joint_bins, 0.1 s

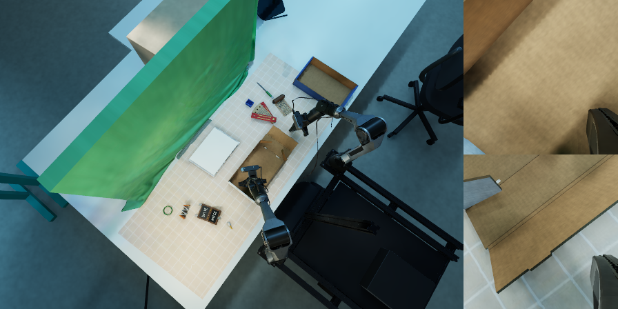R joints -20 96 -46 46 52 -104, 300 -272 66, 23 52 -82, 81 -57 -13, 0. L joints -37 107 -61 -2 37 12, 301 86 15, 13 -13 -98, -69 -72 0, 0. Camera 319 238 1218, 13 -16 -98, -78 -63 0

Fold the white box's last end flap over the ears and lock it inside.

131 127 129 129 127 131 0 128 128 128 128 128 128 0
